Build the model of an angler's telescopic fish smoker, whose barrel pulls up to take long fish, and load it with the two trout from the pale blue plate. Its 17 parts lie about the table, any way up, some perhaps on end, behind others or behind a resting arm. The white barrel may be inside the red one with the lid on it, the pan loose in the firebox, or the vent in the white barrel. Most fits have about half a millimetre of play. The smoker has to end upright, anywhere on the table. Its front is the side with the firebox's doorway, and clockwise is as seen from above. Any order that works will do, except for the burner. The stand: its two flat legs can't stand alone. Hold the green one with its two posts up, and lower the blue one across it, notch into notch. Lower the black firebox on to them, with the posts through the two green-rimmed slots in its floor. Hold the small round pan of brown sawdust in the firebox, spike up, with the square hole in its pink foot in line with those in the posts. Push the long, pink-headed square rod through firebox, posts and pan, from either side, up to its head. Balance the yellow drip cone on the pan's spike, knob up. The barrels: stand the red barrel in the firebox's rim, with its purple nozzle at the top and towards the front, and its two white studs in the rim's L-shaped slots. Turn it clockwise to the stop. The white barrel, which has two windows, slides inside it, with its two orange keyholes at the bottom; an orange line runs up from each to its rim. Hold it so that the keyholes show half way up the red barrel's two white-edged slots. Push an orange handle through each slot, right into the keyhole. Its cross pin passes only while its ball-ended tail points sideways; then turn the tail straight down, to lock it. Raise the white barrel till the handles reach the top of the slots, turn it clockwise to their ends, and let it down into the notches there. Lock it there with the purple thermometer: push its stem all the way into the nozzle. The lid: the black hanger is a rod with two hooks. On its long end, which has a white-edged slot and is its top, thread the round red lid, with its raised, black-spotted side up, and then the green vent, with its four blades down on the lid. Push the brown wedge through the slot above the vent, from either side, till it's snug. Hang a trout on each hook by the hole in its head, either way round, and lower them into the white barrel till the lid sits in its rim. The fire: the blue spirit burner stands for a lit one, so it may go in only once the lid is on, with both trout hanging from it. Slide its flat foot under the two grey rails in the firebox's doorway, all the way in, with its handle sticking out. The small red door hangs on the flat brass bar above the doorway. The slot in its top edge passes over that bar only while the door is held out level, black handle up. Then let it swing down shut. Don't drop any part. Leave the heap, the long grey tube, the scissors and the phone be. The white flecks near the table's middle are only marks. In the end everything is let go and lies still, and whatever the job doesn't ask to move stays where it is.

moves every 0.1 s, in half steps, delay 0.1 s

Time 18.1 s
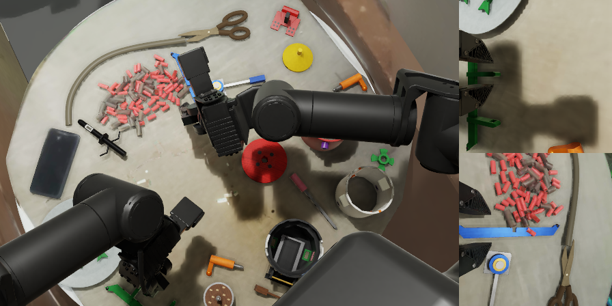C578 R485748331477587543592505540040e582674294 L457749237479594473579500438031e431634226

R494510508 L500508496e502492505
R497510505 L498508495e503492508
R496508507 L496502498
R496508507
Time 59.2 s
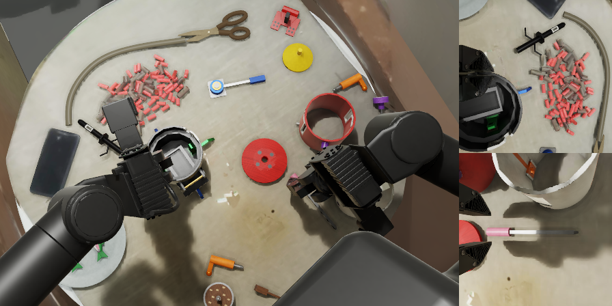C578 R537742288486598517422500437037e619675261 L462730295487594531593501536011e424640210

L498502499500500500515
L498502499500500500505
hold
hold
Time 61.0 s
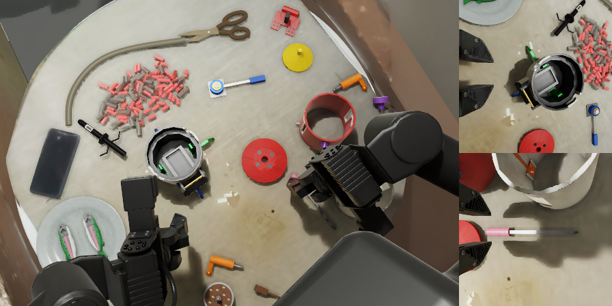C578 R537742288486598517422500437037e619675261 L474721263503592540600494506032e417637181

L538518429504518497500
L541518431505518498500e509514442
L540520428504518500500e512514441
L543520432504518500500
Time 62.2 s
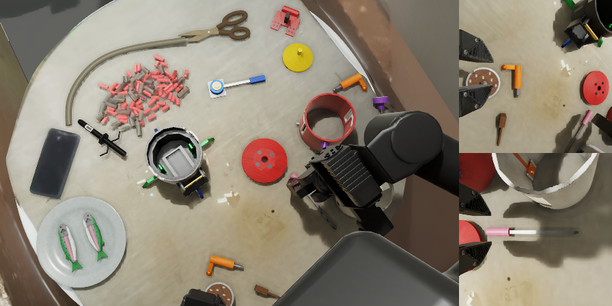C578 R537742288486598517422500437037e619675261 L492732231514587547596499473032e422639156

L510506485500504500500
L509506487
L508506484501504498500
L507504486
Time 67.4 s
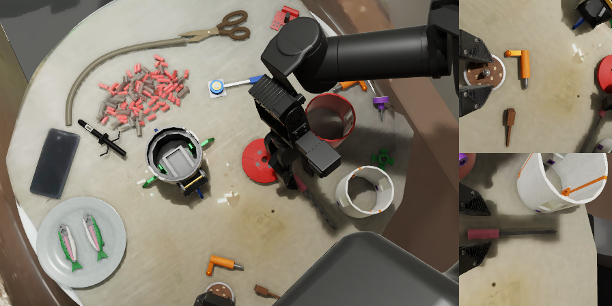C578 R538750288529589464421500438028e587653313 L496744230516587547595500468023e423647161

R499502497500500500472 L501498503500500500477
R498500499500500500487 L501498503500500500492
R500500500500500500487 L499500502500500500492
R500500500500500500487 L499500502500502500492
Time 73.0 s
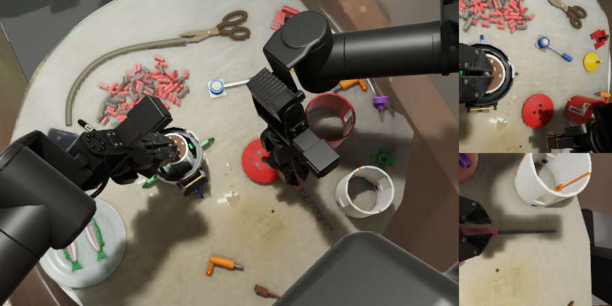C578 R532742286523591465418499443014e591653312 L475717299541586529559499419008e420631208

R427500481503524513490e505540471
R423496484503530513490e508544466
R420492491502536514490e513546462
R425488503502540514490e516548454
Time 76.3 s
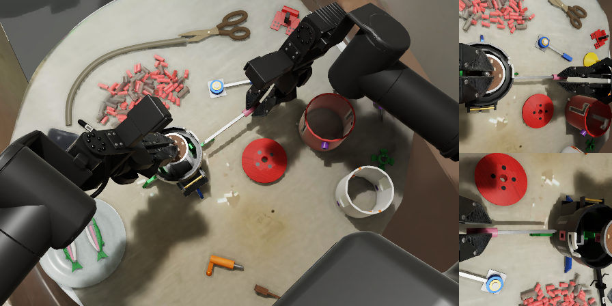C578 R512737324460587472441499581014e602677282 L475717299541586529559499419008e420631208

R496498503
hold
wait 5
R496500498 L499516497499502502491
R495500497 L499534497
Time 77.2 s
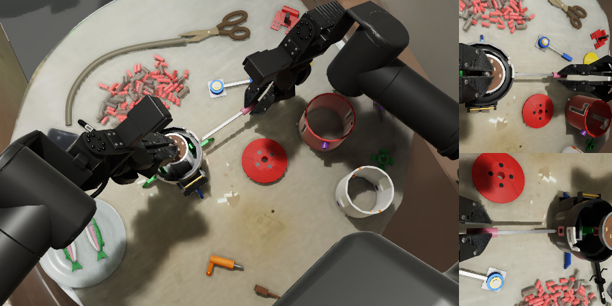C578 R511737325459587471443500582014e601677282 L474719299541587529558500419008e420632208

R492502494 L500544496498502499492
R494502495 L498540495
R496500496e507492508 L497528496
Re510490512 L501524498
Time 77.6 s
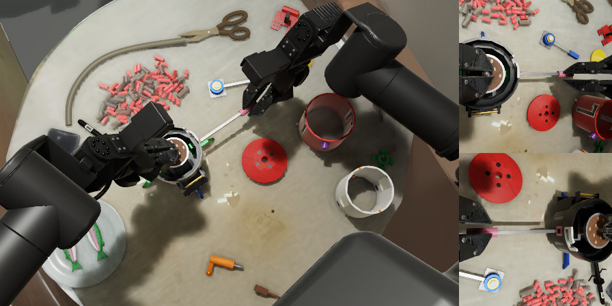C578 R510737324459586471443501582014e601677282 L474725299541587528557499418008e421635209

L500520500
L498520499
L498514499
L500512500
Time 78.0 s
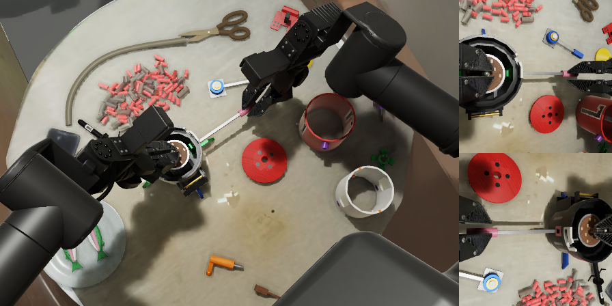C578 R510737324459587471443500582014e602676283 L474729298541587528557499418008e422637209

L500512500
L500514500
Re508492511 L500514500
Re508492511 L500508500
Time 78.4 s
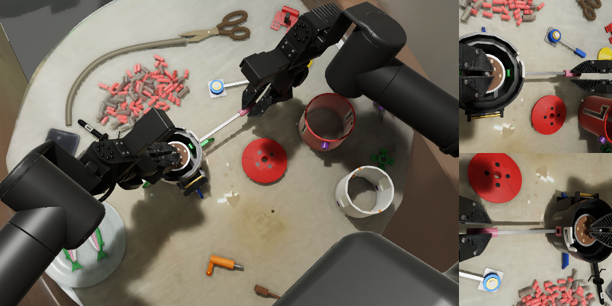C578 R510737324459586471443500582014e602676284 L474731298542587528557499418008e422638209

hold
hold
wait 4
R495500497
R492500494
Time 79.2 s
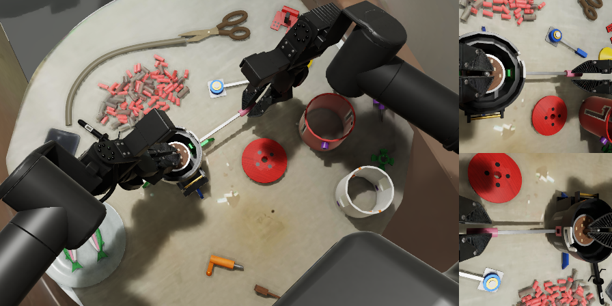C578 R510737324459587471443501582014e603675285 L474731298541587528557499418008e423638209

R488500492
R488500492
R488500492
R488500492
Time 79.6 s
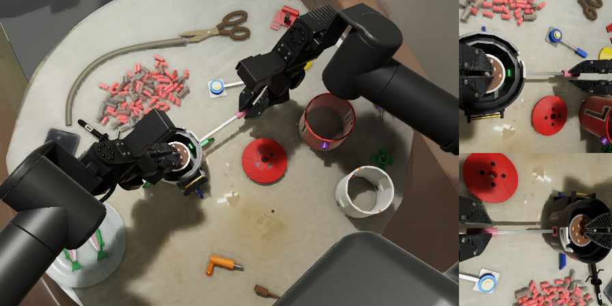C578 R508737322459587471443501582014e602676284 L474731298541587528557499418008e423638209

R489500495
R489500495
R488500492
R487500491
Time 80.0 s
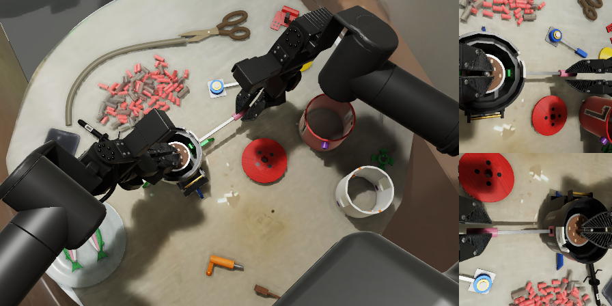C578 R506737321459587471443501582014e601676285 L474731298541587528557499418008e423638209

R492500494e502496505
R492500494e502496505
R492500494
R488500492
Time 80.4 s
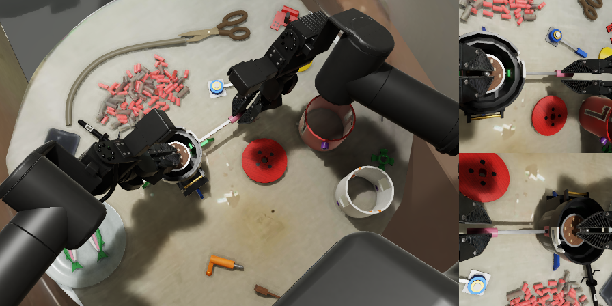C578 R505737320459587471443501582014e600676285 L474731298541587528557499418008e423638209

R491500496
R491500496
R490500493
R487500491
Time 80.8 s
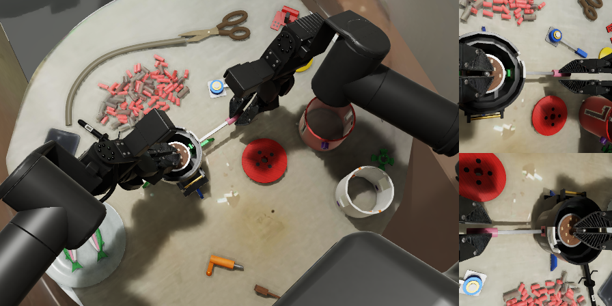C578 R503737319459587471443501582014e599676285 L474731298541587528557499418008e423638209

R492500494
R492500494
R490500493
R487500491
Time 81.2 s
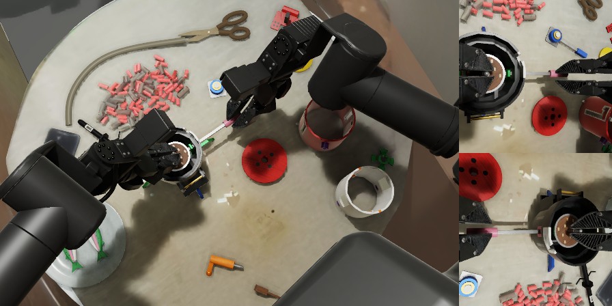C578 R502737318460587471443500582014e599677285 L474731299541587528558499418008e423638209

R488500492
R486500488
R483498485
R486498488
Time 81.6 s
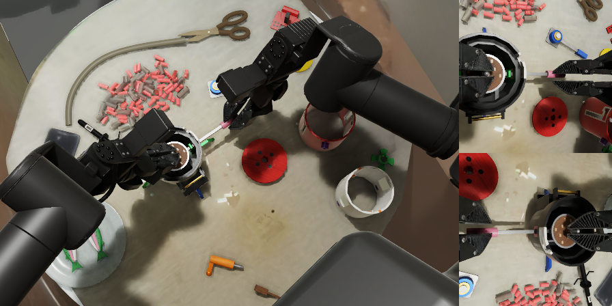C578 R500737316460587471443501582014e597677284 L474731299541587528558499418008e423638209

R490498493
R490500493
R488498492
R487498491
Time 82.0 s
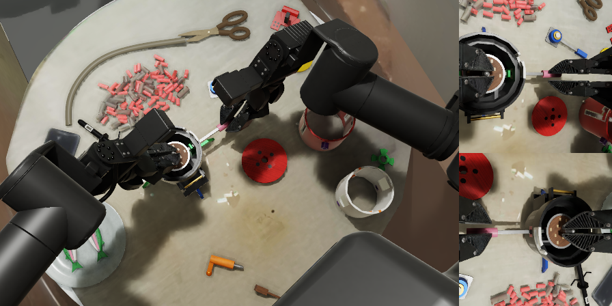C578 R499737315460587471443501582014e596678284 L474731299541587528558499418008e423638209

R490500493
R490500493
R487500491
R485500490
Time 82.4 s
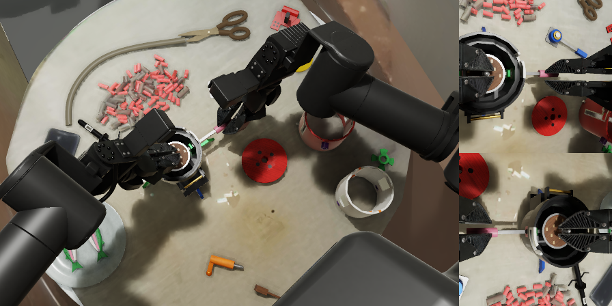C578 R497737314460587471443501582014e596678284 L474731299541587528557499418008e423638209

R488500492
R490500493
R488498492
R485498490
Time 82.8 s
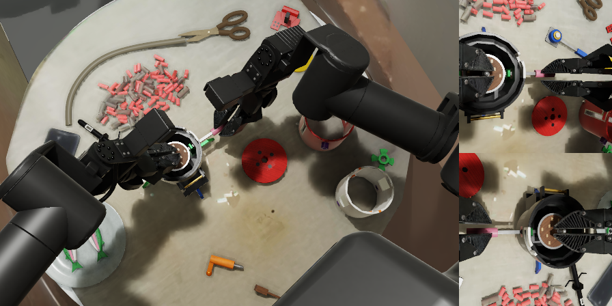C578 R495737313460587471443501582014e594678284 L474731299541587528557499418008e423638209

R488500492
R490500493
R488500492
R485500490
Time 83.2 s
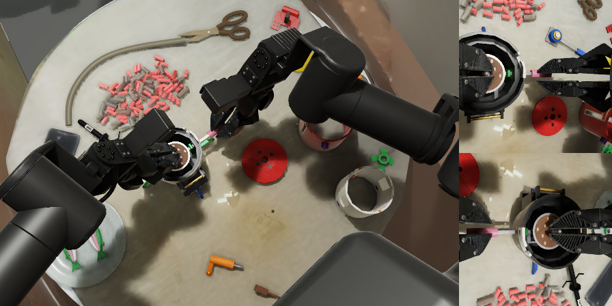C578 R494737312460587471443501582014e593679283 L474731299541587528557499418009e423638209

R488500492
R490500493
R488500492
R485500490
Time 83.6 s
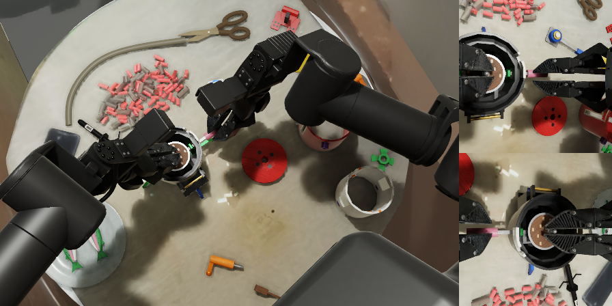C578 R492737311460587471443501582014e592679283 L474731299541587528557499418009e423638209

R488500492
R490500493
R488500492
R487500491
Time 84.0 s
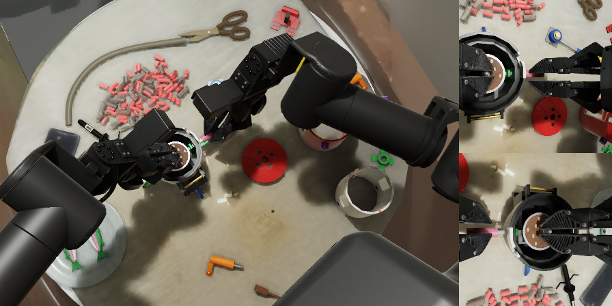C578 R491737310460587471443501582014e591680283 L474731299541587528558499418008e423638209

R490500493
R488500492
R487500491
R485500490
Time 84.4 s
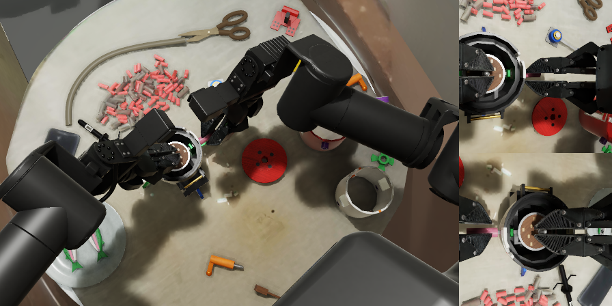C578 R489737309460587471443501582014e590680283 L474731299541587528558499418008e423638209

R490500493
R496500496
hold
hold
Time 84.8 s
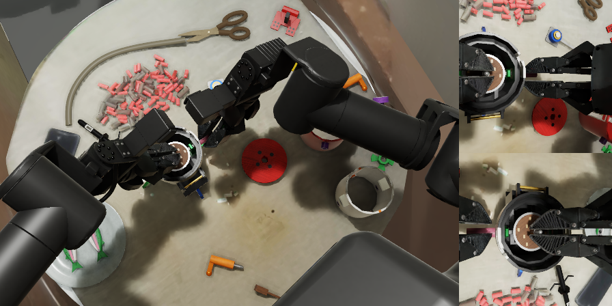C578 R488737308459587471443500582014e589680282 L474731298541587528557499418009e423638209

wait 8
R498500499500500500514 L499500502500502500514
R498500499500500500511 L499500502500502500512
R500500500500500500509 L497500501502500501509
L494498504
R503500504 L496498504
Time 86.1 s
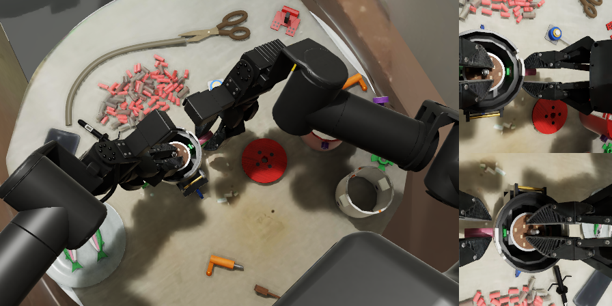C578 R487737307459586471442500582024e589680282 L475732298542587528557499418018e423638209

R503500504 L496498504
R503500504 L496498504
R510488507 L489486499
R516474513 L484472496
R530466526500506500500 L478454487502504501500
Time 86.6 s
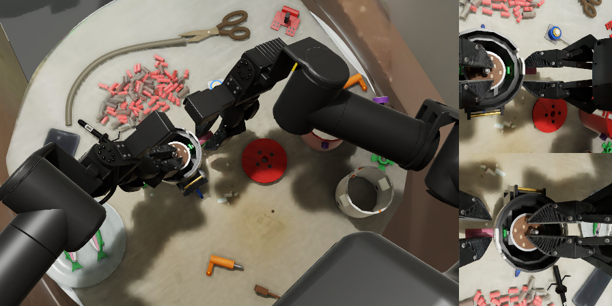C578 R489734308459586471442500582024e590680282 L474730297542587527557499418018e421636208

R541464534501514498500 L479444483503510499500
R552482544501526498510 L492450471504522496521
R556498548502534501510 L507462459505530494521
R541506530501522498507 L503482472504518497515
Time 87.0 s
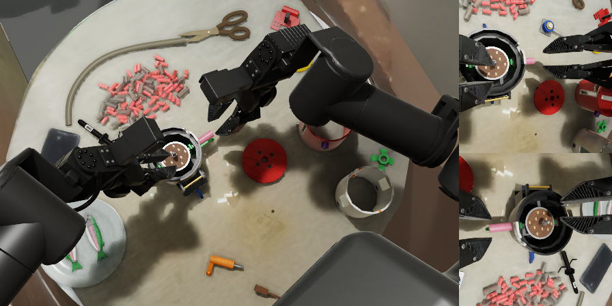C578 R498730317454586479458500591032e596679280 L474720289549584522542498409036e418632202

R542506528499522497500 L510492467503518495506
R549506540500532500500 L524494447501528489500
R540506531501524498500 L513498460499518493500
R537506525499522497500 L513510464501518494500e499516479
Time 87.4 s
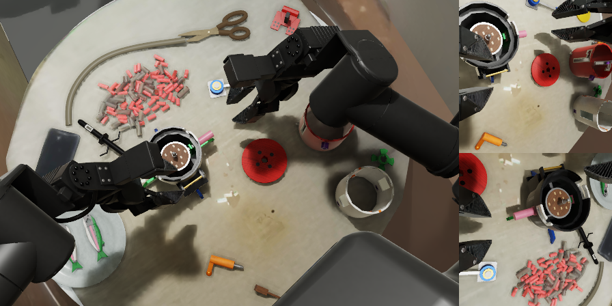C578 R505731322452587486473500596033e600680276 L478720282556582514530497405039e417632198

R543504535500528500500 L522516451504526491500e501524476
R538506530500524500500 L517518457502518492500
R539506529500526500500 L516526459500520496500
R544504538500530500500 L521532454502526496500
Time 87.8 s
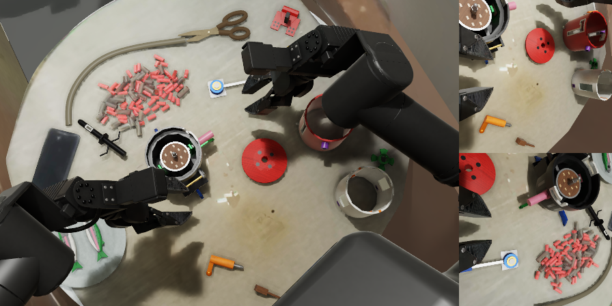C578 R513731330450586497494500600033e602681272 L483724271562578504510497401039e417635195

R538504530498524499500 L518530460502520496500
R538504530500524500500 L515532461504520497500
R544504538500530500500 L519538453503526499500
R540506531499526497500 L516536459500522500500
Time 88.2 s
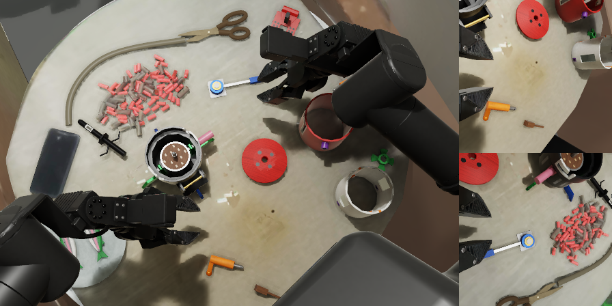C578 R521732336450587506513500599033e603682268 L488731261563577494492499400039e419639196

R537504530501524498500 L515536461501522498500
R541502534500528500500 L516540454503526499500
R540504531500526500500 L516538454501522498500e512528499
R544504538500528500500 L513532462501518498500e510526498
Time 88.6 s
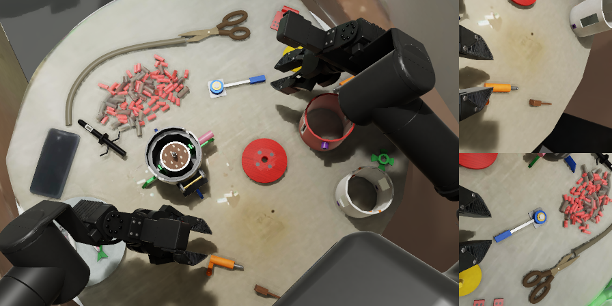C578 R527733342452587514528500596033e601683265 L491737253562577485477500403039e420642197

R549506540500532500500 L510528471501514498500
R538504530500524500500 L504518482501510498500
R529502523500520500500 L499508493
R530502526500520500500 L497502501
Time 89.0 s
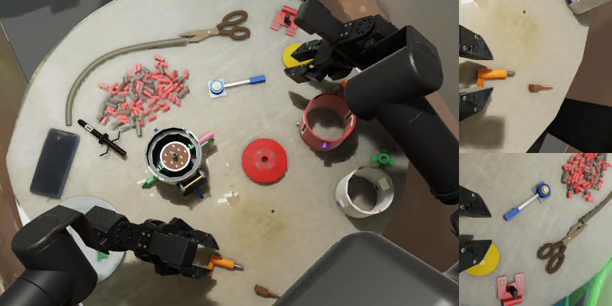C578 R535733348455587522545500589033e599684263 L493741248562576481470501405039e422645197

R528502525500518500500 L496502503
R525502521500516500500 L496502503
R519502516500512500500 L496500503
R515502514500510500500e501498507 L496500503
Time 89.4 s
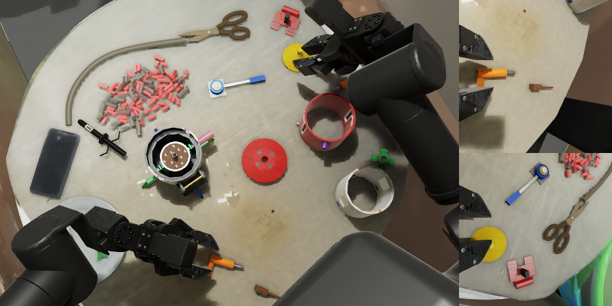C578 R540734352458586527555501583033e597685263 L493741248562576481470501405039e422645197

R514502512501508498500e503498508 L496500503
R514498512501506498500 L496500503
R512498513500506500500 L496500503
R512498513500508500500 L496500503
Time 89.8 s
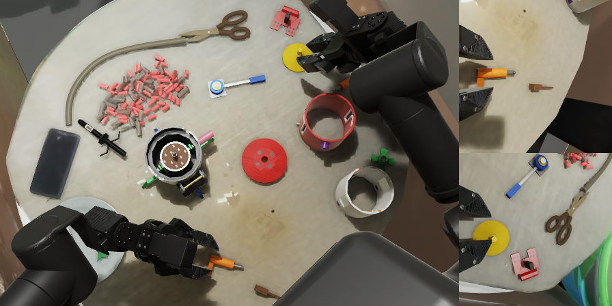C578 R542734354459586529559500581033e597685263 L493741248562576481470501405039e422645197

R511502510500508500500 L496500503
R506500505 L498500504
R505500503 L498500504
hold
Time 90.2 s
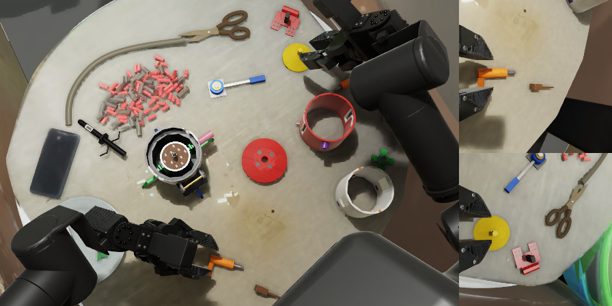C578 R543734355460586530561501579033e596685263 L493741248562576481470501405039e422646197

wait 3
R495516506 L510512498502496501500
R487528512 L518524496
R487524507 L520520487498498499500
R488518505 L518518491
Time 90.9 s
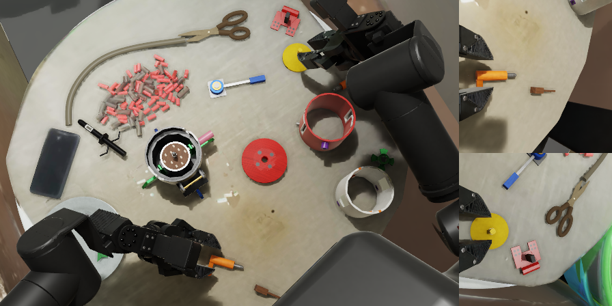C578 R542738357460586531561500579033e594686263 L495744249562576483472502404039e422647197

R488520505 L514518494
R489520504 L513518491
R491514504e506496510 L511516492497498501500
R494512504e510496512 L511514492
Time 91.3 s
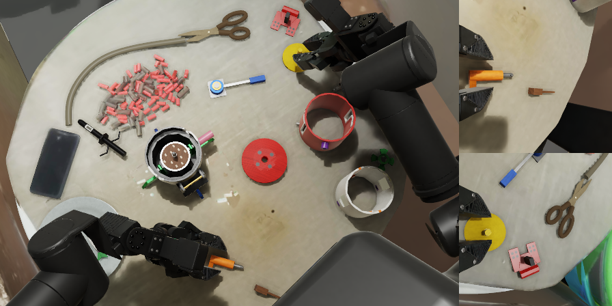C578 R539741358460586531562501579033e593686263 L497747248562577483473501404039e424649198

R500508504 L510510494
R496510503 L511510492
R494510504 L510512494
R492510503 L508512493
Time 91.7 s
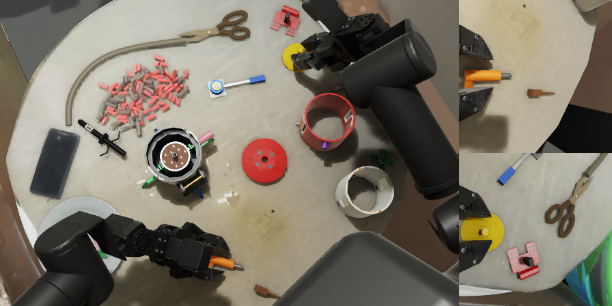C578 R540743359460586531562500579033e593686264 L499749248562577483473501404039e424649198

R493506501500498500467 L505506494500500500460
R496502500500498500467e505498507 L503504495500500500460
R498502499500500500477 L503502495498500499471
R502500501498500499491 L503502495498500499485
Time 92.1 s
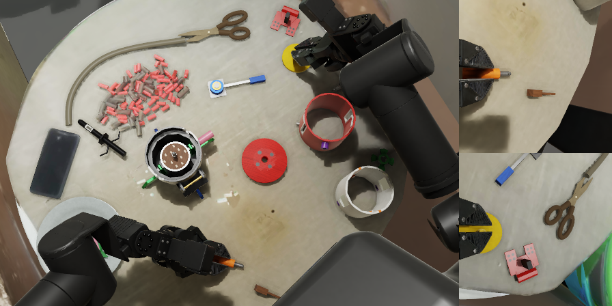C578 R539744359460586531561500579010e593685265 L499749248562577484473501404015e424650199

R501500498498500499491 L503502495498500499485
R500500500500500500491 L503502495500500500485
L503502495
L503502495
